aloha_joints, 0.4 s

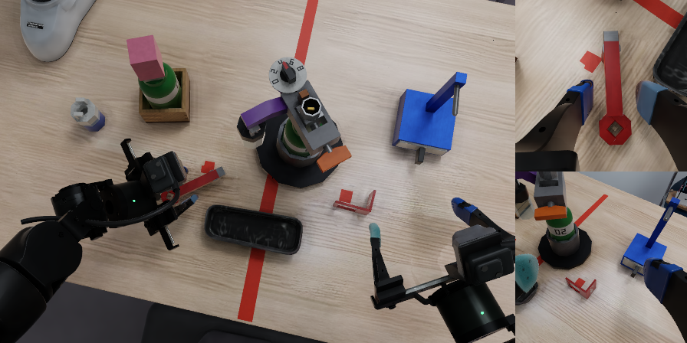R joints -40 34 10 115 16 24 6, 228 -156 205, 79 42 -44, 49 -87 5, 92. L joints -4 -35 32 71 -5 -33 -4, 240 140 38, 41 -54 -74, -80 -60 0, 31. Camera 128 11 821, 19 4 -98, 19 -98 0
[-0.077, -0.606, 0.553, 1.232, -0.088, -0.568, -0.072, 0.34, -0.691, 0.588, 0.176, 2.002, 0.282, 0.424, 0.101, 1.00]

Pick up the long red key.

[-0.166, -0.591, 0.687, 1.155, -0.140, -0.506, -0.082, 0.00, -0.691, 0.588, 0.176, 2.002, 0.282, 0.424, 0.102, 1.00]
